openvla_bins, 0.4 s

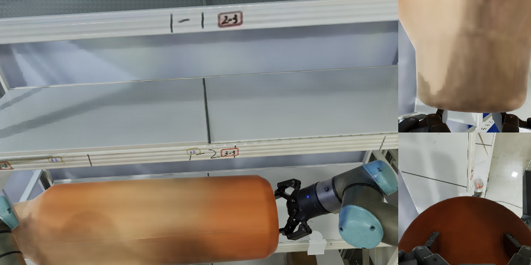R 199 229 883, -61 44 66, 5 85 -52, 88. L -529 264 874, 25 37 90, 9 91 -40, 63. Camera 1032, -5 -79 -61

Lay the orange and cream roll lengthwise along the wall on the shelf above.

122 105 68 106 130 127 255 122 105 69 107 130 127 185
